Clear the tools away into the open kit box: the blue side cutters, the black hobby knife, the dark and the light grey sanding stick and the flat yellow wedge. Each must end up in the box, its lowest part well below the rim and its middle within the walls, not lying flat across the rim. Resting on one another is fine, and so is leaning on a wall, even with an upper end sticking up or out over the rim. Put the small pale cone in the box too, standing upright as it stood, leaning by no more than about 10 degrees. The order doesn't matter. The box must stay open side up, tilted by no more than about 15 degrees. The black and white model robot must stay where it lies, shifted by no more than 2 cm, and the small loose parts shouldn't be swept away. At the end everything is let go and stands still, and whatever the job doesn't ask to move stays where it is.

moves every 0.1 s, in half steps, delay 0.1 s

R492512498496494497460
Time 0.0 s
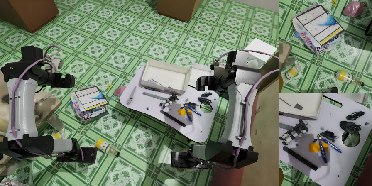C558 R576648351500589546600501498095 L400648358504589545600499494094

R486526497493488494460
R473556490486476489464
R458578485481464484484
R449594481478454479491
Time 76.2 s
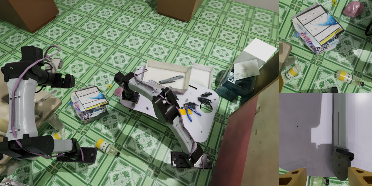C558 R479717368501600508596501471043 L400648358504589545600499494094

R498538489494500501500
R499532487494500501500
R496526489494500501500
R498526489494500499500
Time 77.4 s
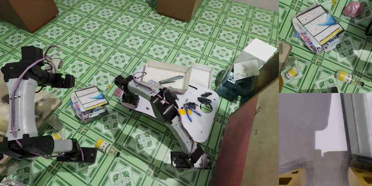C558 R479722366501600505596500471044 L400648358504589545600499494094

R500496502
R500496502
R500496502
R500496502
R500496502
R500496502
R499486504502500502500
R497474505503500505500
R494452507509500508500
R492432511512500513500
R497408516514496513500
R502390521516492513500
R523400527511482504500
R541414531507472495500
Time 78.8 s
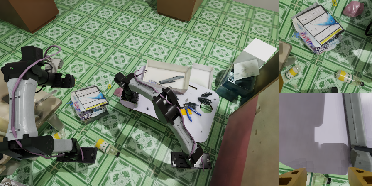C558 R478712368497600509596506474044 L400648358504589545600499494094

R553436529502470490500
R557450522501472486500
R543466511500480488500
R526476503500486492500
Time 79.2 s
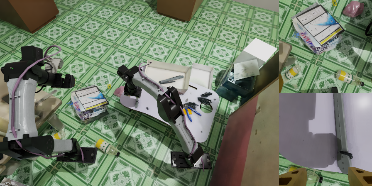C558 R484706372499600509599502484044 L400648358504589545600499494094

R514482501501490494500
R510484502503492496500
R507488504502494498500
R507488506
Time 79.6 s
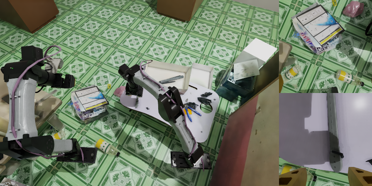C558 R485705372501600508599501488044 L400648358504589545600499494094

R505488505
R503488505
R502490502
R502492502
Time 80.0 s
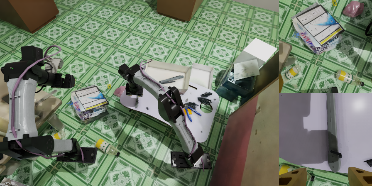C558 R486704372501600509599500489044 L400648358504589545600499494094

R500494500
R500494500
R500494500
R500494500
R500494500
R500496500
hold
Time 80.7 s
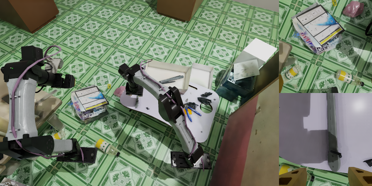C558 R486703372501600510599500490044 L400648358504589545600499494094

hold
R500504500
R500504500
R500504500
hold
R500504500
R500512500505500495492
R502520502510500490492
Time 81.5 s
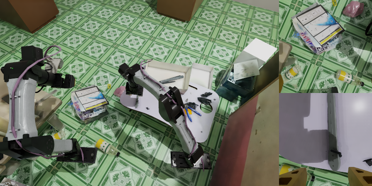C558 R486704372502599510599499489039 L400648358504589545600499494094

R503530505520498482495
R498530510527498477500
R493530513534496474500
R492530517538496473500
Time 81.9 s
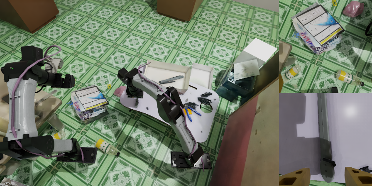C558 R487711371513597520599488492036 L400648358504589545600499494094

R503540525533498476500
R508546530528500481500
R507542534520502490500
R506540530513504495500
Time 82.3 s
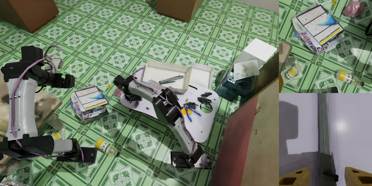C558 R488716373520593530598481492036 L400648358504589545600499494094

R505540524507502495500
R507546518503502495500
R510544510501502494500
R511542506499502494500
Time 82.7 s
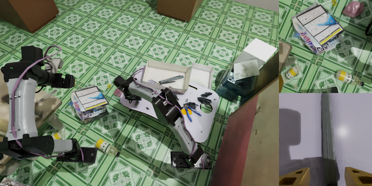C558 R487717376519592534598483491036 L400648358504589545600499494094

R509538504498500491500
R507532504497500493500
R507532504497500493500
R507532504497500493500
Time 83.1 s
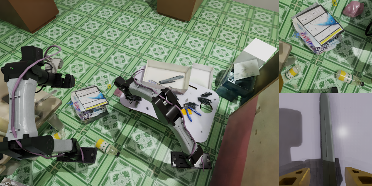C558 R488719376520592534598483490036 L400648358504589545600499494094

R506528501497500493500
R504518501
R502504502
hold
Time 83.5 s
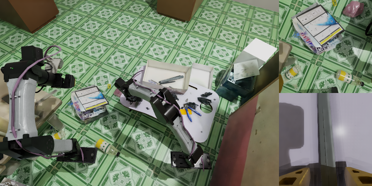C558 R489722376522592533598480490036 L400648358504589545600499494094

hold
R498504500
R498506500
R498506500
R500506500
R498506500
R498506500
R500506498
R500506498
R500506498
R500506498
R500506498
R501506496
R501506496
R500506498
R501506496
R501506496498500500475
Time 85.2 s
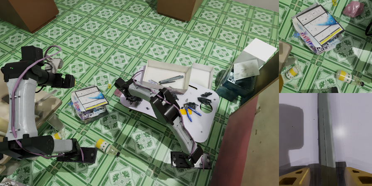C558 R488722377522591534598480490030 L400648358504589545600499494094

R500506498498500500475
R503504496498500500487
R505502495
R505502495
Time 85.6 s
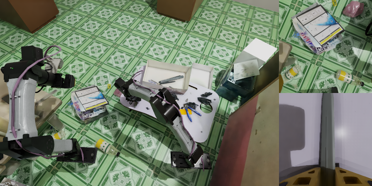C558 R488722377521591535598481490014 L400648358504589545600499494094

R503502495
R503502495
R505502495
R503500495
R503502495
R503502495
R503502495
R503502495
R503502495
R503502495
R503490496
R501480496
R498468500501502504500
R493458503502502509500
R486456509507506518500
R481454512509508524500
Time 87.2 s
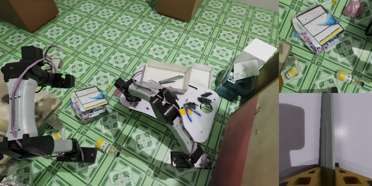C558 R488722377521592534598481490014 L400648358504589545600499494094

R476454516512510531500
R471454521515512536500
R465454523518514541500
R459454528520514543500
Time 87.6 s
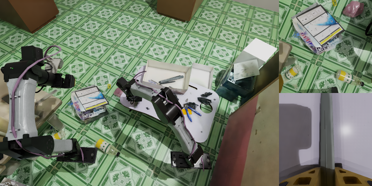C558 R488722377515593533598490486014 L400648358504589545600499494094

R455452531519516545500
R452452533519516545500
R450452535521516545500
R450452535521514547500
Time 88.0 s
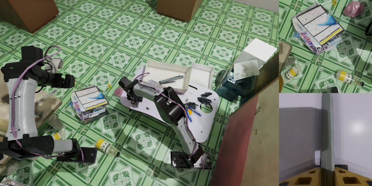C558 R487723378505594535598503479013 L400648358504589545600499494094

R448452536521514547500
R448456536521512547500
R450466535518512542500
R455476531517510538500
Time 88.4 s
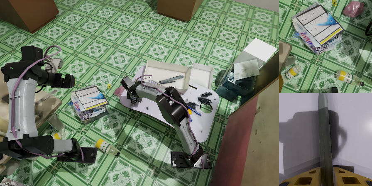C558 R484722380493592539595518473012 L400648358504589545600499494094

R462484527514506530500
R500500500500500500500
R500500500500500500500
R503500496
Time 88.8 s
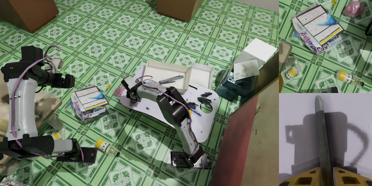C558 R482722381490590542593524472012 L400648358504589545600499494094

hold
R500496498
R500492498
R498492502500502502500
R493490503501506504500
R491490504501510506500
R487490505502512511500
R484490507503512513500
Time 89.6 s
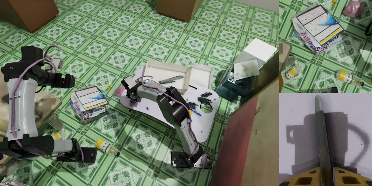C558 R482722381490590542592525469012 L400648358504589545600499494094

R482490510505512513500
R480492510505512515500
R477492512505512515500
R475492513507514518500
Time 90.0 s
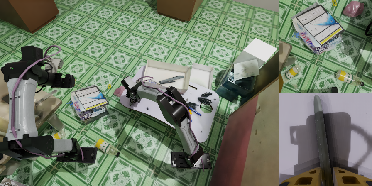C558 R482722381489590542590527465012 L400648358504589545600499494094

R475494513507514518500
R477494512507510514500
R482494510506506511500
R484494509507504507500
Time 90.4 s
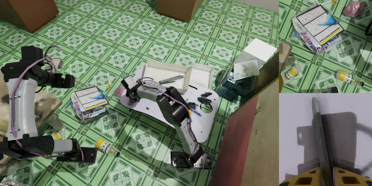C558 R481722382487589544586532461012 L400648358504589545600499494094

R486494509505502507500
R486494507505502507500
R486494507505502505500
R489494506505502505500
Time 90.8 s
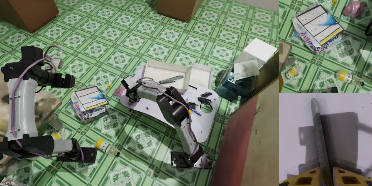C558 R480722383486588545586533460012 L400648358504589545600499494094

R491494504
R493496503
R494496501
R496496501
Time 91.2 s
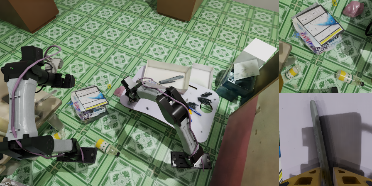C558 R479722384485588546585535460012 L400648358504589545600499494094

R496496499
R498496500
R498496500
hold
hold
R500496500
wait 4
R500492500498500500515
R500486498498500498515
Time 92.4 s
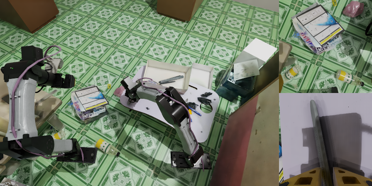C558 R478721384485587547585536461018 L400648358504589545600499494094

R502490498498500498509
R504494499
R508494500498500498500
R513496499497500495500
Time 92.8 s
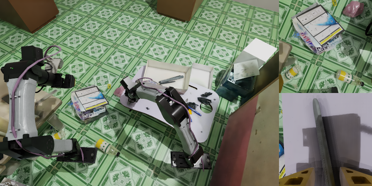C558 R478721383485588546585535461026 L400648358504589545600499494094

R517496497497500493500
R521494496498500491500
R525494497496500491500
R527494495496500489500
R532492494497500487500
R536492493497500485500
R534492495497500487500
R532492494496500489500
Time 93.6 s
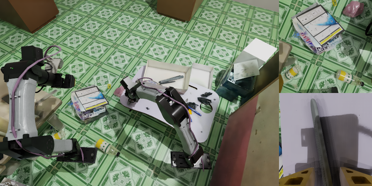C558 R479721383487588546586533461026 L400648358504589545600499494094

R529492496496500489500
R527492495496500491500
R526492495496500491500
R526492495498500491500
